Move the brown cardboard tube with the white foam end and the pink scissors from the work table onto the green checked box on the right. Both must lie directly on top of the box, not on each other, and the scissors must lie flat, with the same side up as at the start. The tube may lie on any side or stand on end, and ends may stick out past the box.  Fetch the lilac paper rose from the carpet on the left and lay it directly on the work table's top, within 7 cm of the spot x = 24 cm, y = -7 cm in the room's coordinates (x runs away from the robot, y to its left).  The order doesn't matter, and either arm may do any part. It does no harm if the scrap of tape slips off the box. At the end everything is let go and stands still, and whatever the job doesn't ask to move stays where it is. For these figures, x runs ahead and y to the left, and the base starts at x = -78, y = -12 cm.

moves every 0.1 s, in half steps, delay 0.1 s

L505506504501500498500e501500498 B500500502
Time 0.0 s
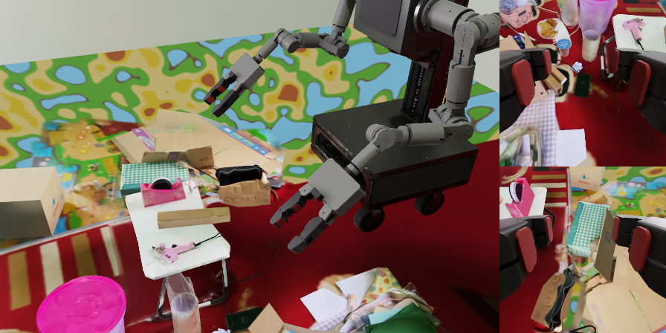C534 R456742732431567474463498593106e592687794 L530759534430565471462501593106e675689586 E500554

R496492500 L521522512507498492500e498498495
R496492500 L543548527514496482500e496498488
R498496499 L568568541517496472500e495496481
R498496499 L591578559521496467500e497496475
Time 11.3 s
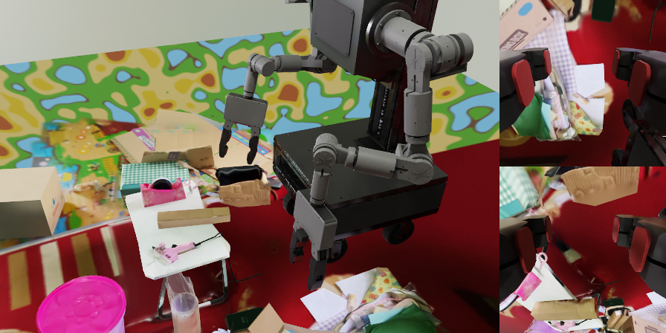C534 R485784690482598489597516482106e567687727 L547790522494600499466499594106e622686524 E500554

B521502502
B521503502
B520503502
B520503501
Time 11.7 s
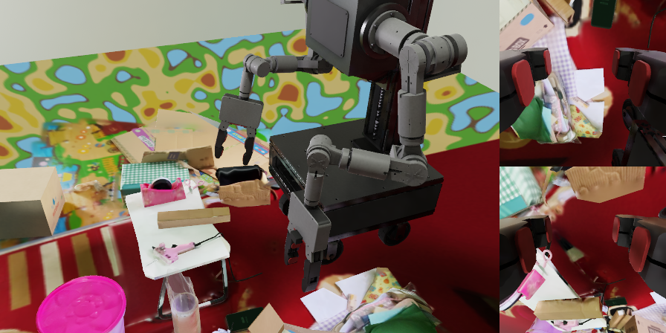C534 R480784688482598489597516482106e563687725 L542790520494600499466499594106e618686522 E500554

B520503501
B520503501
B520502502
B520502502
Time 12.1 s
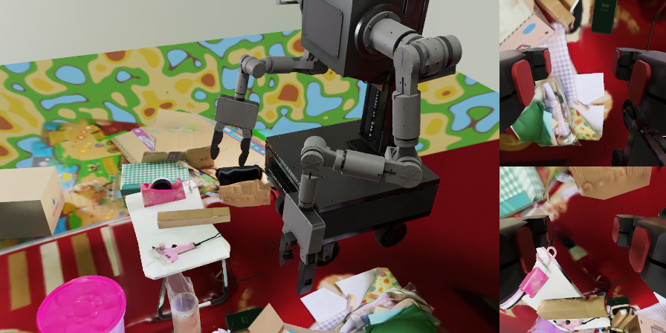C534 R475784686482598489597516482106e558687723 L537790517494600499466499594106e613686520 E500554

B520502502
B520503502
B520503502
B520503502
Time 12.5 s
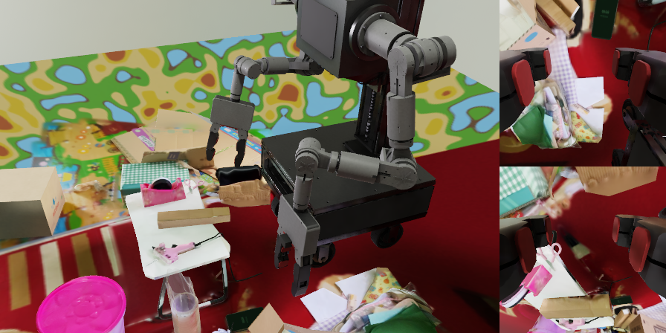C534 R471784684482598489597516482106e553687721 L533790515494600499466499594106e609686518 E500554

B520503502
B520502501
B521502501
B521502501
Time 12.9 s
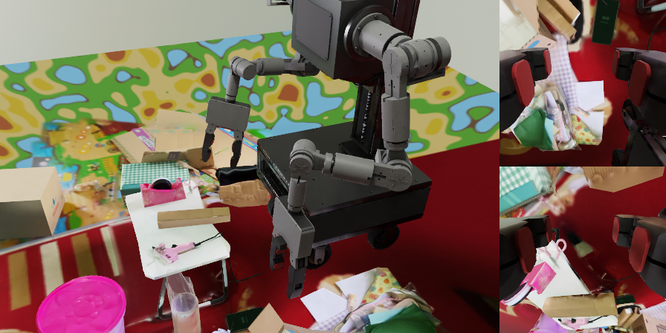C534 R467784681482598489597516482106e549687719 L530790513494600499466499594106e605686516 E500554

B521503502
B520503502
B520503502
B520503502
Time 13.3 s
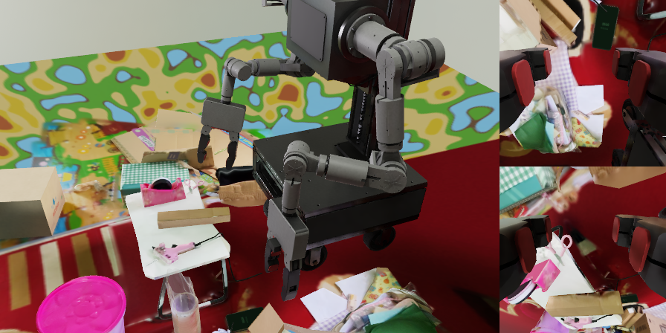C534 R461784679482598489597516482106e544687716 L525790511494600498465499594106e600686514 E500554

B520502502
B520502502
B520502502
B520503502
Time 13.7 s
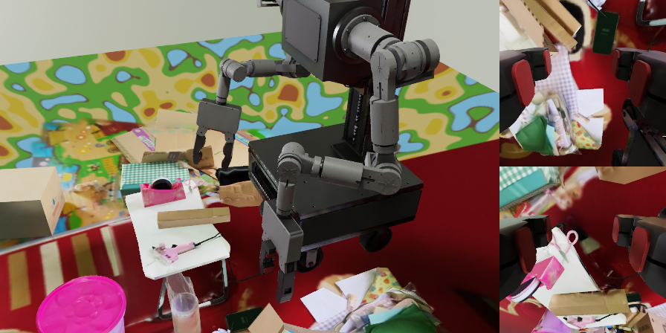C534 R457784676482598489597516483106e539687714 L521790509494600498465499594106e596686512 E500554

B520503501
B520503501
B520503502
B520502502
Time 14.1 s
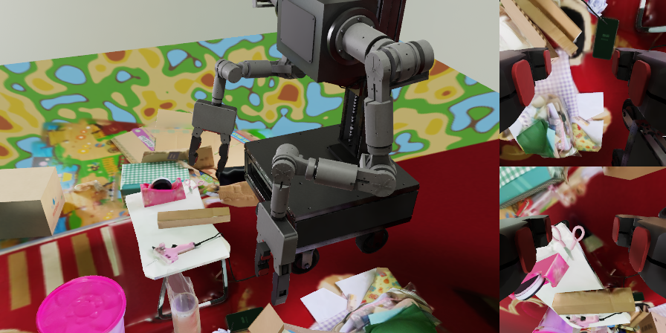C534 R452784674482598489597516483106e534687712 L517790506494600498465499594106e592686510 E500554

B520502502
B521502502
B521503502
B521503502
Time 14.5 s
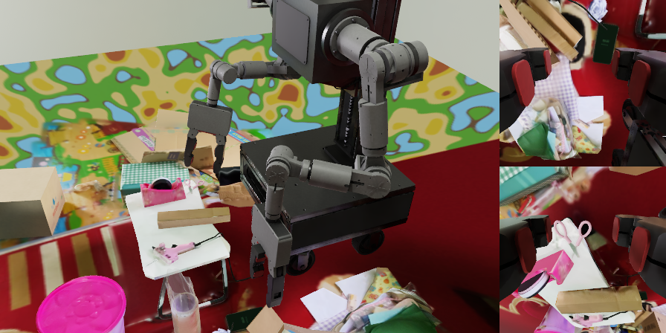C534 R448784672482598489597516483106e530687710 L512790504494600498465499594106e588686508 E500554

B520503501
B520503501
B520502501
B520502502
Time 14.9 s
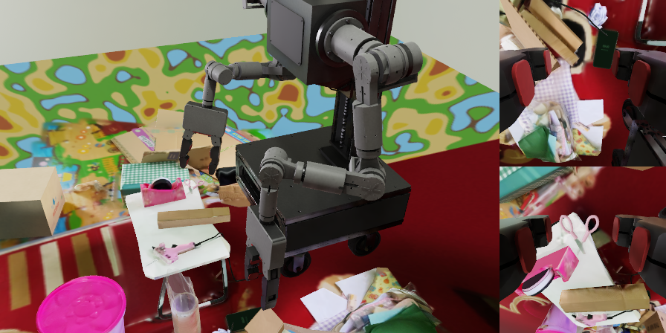C534 R443784669482598489597516483106e525687707 L508790502494600498464499593106e583686505 E500554

B520502502
B520503502
B520503502
B520503502
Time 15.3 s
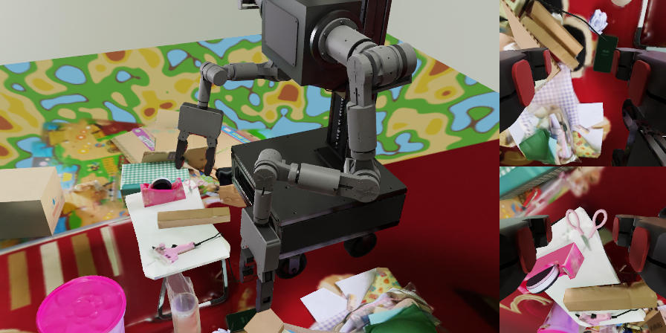C534 R438784667482598489597516484106e520687705 L504790500494600498464499593106e579686504 E500554

B516502501
B511502501
B506501500
hold
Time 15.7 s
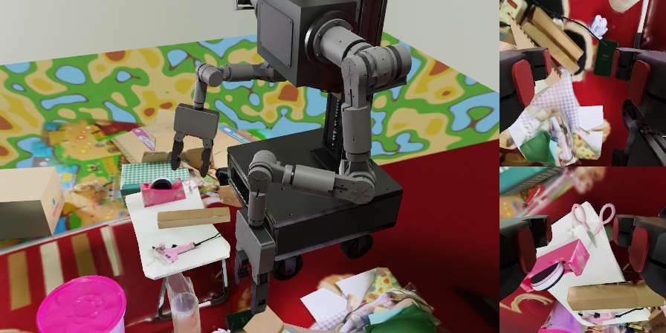C534 R435784665482598489597516484106e517687703 L501790498494600498464499593106e576686502 E500554

hold
hold
R503508499503498497500e487502495
R505532498506494490500e460504488
R511554504512490481500e434504482
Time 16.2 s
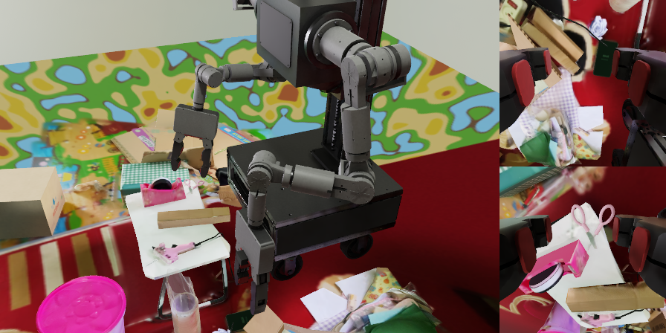C534 R435785665483598490598516484106e516687703 L500790498494600498464499593106e576686502 E500554

R508554507515490478500e418500478
R507542516514492480500e423496482
R504524510510494487500e449496488
R500508506504498495500e480498496
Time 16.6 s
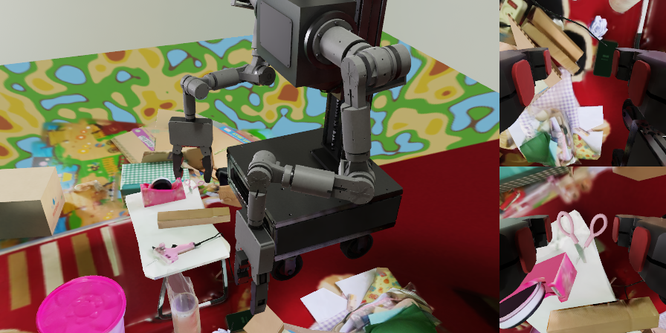C534 R438796666499600499600501493106e501687699 L500790498494600498464499593106e576686502 E500554

hold
hold
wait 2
R498506499e499500502
R495518502e496500505
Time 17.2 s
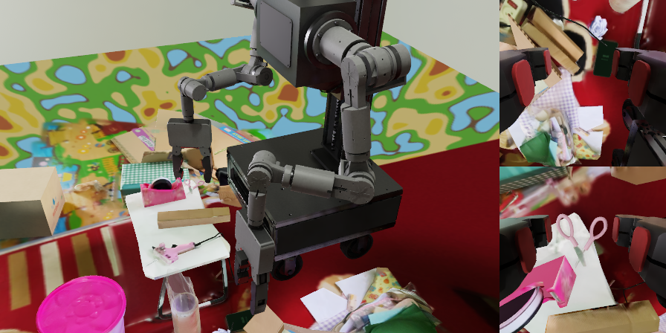C534 R438797667500600500600500493106e498687698 L500790498494600498464499593106e576686502 E500554

R495520502e498500506
R497510501e499500502
hold
hold
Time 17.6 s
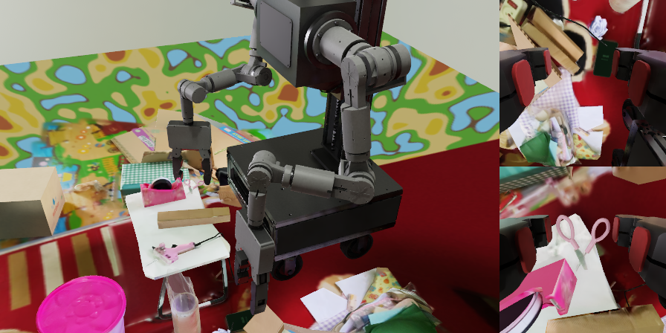C534 R438799667500600500600500493106e497687699 L500790498494600498464499593106e576686502 E500554

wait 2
R498502499
R496504499
R496502499
R496504499e483502528
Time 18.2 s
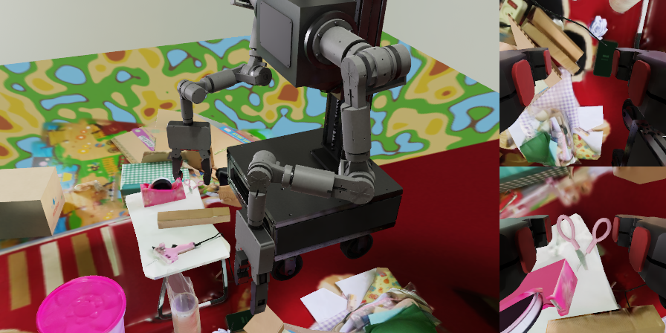C534 R437800667500600500600500493106e497687699 L500790498494600498464499593106e576686502 E500554

R498506499e480502533
R501506503
hold
hold
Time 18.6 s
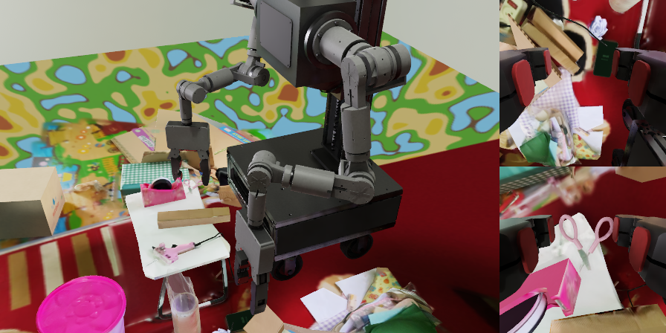C534 R436800667500600500600500492106e494687702 L500790498494600498464499593106e576686502 E500554

hold
hold
R498502499500500500495
R501502498498500499495
R501502498498500499495
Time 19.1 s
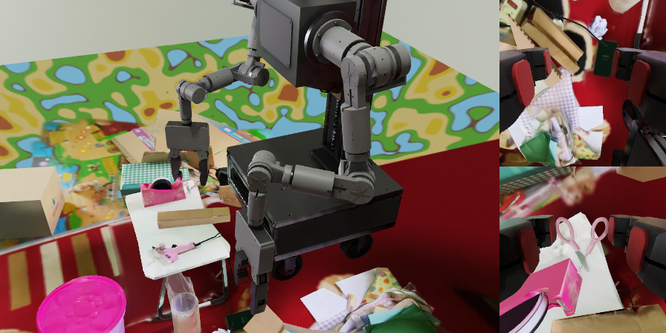C534 R435800667499600500600501492099e494687703 L500790498494600498464499593106e576686502 E500554

R501504498500500500495e488500519
R500504500500500500495e485500522
R501504503500500500495
R502504501500500500495
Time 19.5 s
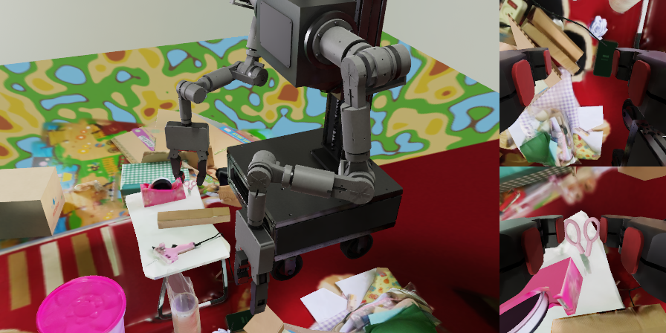C534 R435801666499600499600501492074e492687705 L500790498494600498464499593106e576686502 E500554

R500502500500500500495
R503502499500500500495
R500502500500500500495e487498516
R499504502500500500495e484498519
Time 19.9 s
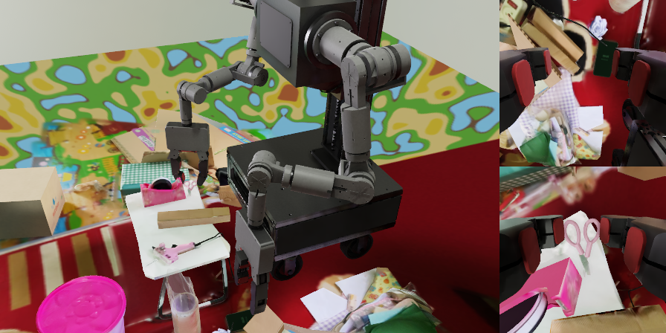C534 R435801666499600499600501492057e492687705 L500790498494600498464499593106e576686502 E500554

R500504500500500500495
R501500498500500500495
R503504503501500498495
R499498497500500500495e490498513
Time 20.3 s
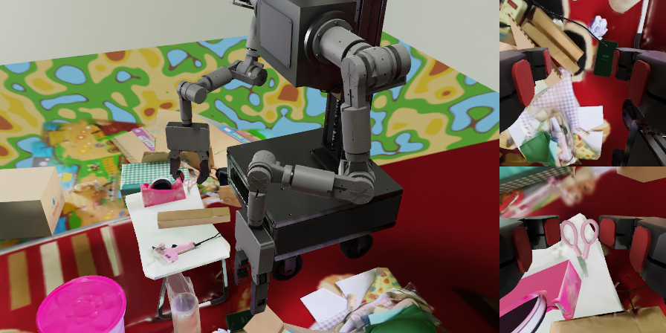C534 R435801667499600500600501492040e491687707 L500790498494600498464499593106e576686502 E500554

R500498500500500500495e492498514
R502500501500500500495
R500500500500500500508
hold
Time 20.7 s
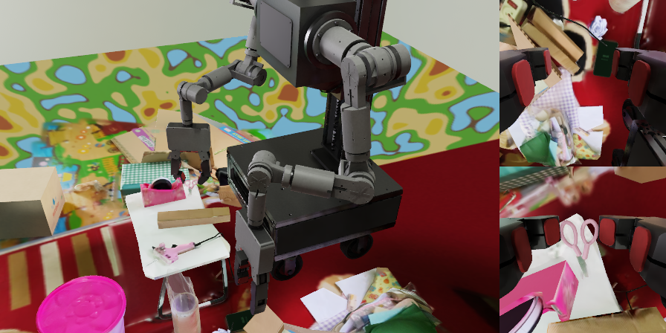C534 R437802667500600500600500493039e490687708 L500790498494600498464499593106e576686502 E500554

hold
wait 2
R494490504500498500500e507502494
R486466520498494499500e520504478
R492456542499494497500e530504467
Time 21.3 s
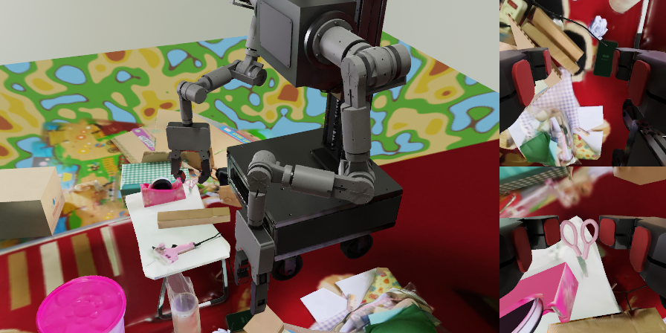C534 R437802668501600500600499493039e490687708 L500790498494600498464499593106e576686502 E500554

R503468540500496496500e526502472
R507488520e512500485
R501496503
hold
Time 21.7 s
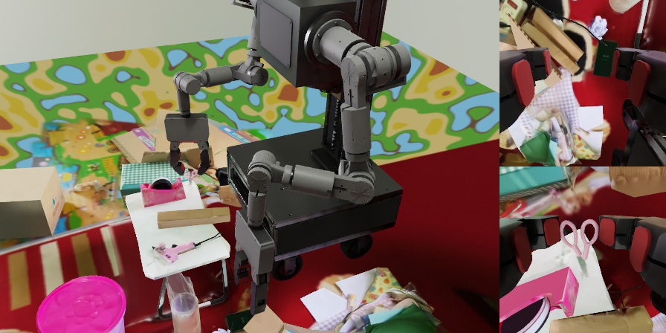C534 R436795675503600500600497496039e495688703 L500790498494600498464499593106e576686502 E500554

hold
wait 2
R477510536501496498500e478500522
R425524612500488496500e426492567
R381520670498486495500e388478602
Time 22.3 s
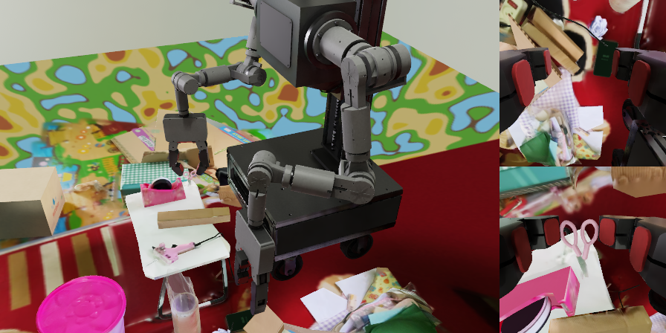C534 R435795675504600499600496498039e493688704 L501790497494600498464499593106e576686502 E500554

R391502644496494499500e407472587
R447494563e458484539
R489496511
hold
